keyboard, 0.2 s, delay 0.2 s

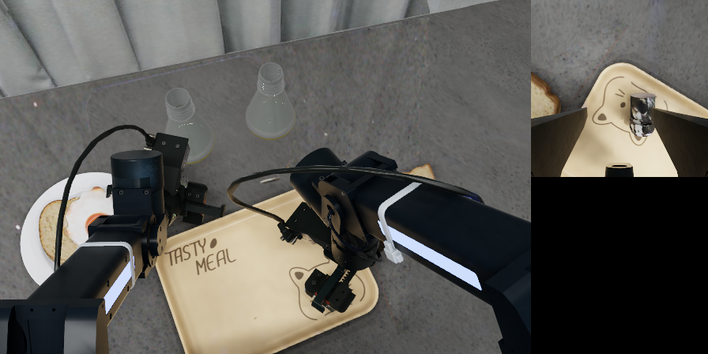R 122 761 194, 11 99 -9, -61 0 -79, 67. L -133 803 340, 13 78 61, -98 0 22, 36. Camera 839, 0 91 41, 100 0 0

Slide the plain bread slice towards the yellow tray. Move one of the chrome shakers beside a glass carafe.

R> a9 f4 k2 l3 L> r1 w1 z20
